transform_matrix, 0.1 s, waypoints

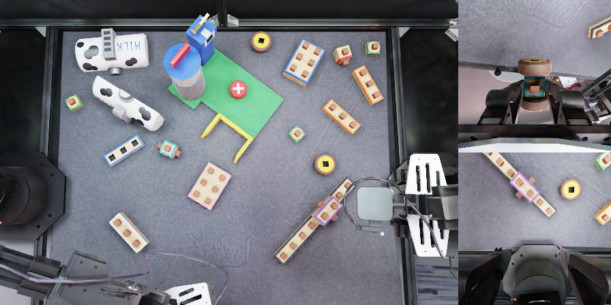R -12 -305 213, -1 4 -100, 100 0 -1, 53. L -223 44 124, -32 -42 -85, 41 -87 27, 31. Camera 2 -9 844, 12 0 -99, 0 -100 0
right matrix: -0.005 1.000 -0.005 -0.012 0.999 0.005 0.041 -0.305 0.041 -0.005 -0.999 0.213; gripper: 0.053
left matrix: 0.854 0.413 -0.315 -0.223 0.266 -0.869 -0.418 0.044 -0.447 0.274 -0.852 0.124; gripper: 0.031

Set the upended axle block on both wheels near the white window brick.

right matrix: -0.001 1.000 0.005 -0.010 1.000 0.001 -0.004 -0.304 -0.004 0.005 -1.000 0.204; gripper: 0.054
left matrix: 0.980 0.156 -0.126 -0.167 0.129 -0.971 -0.199 0.083 -0.153 0.179 -0.972 0.131; gripper: 0.000
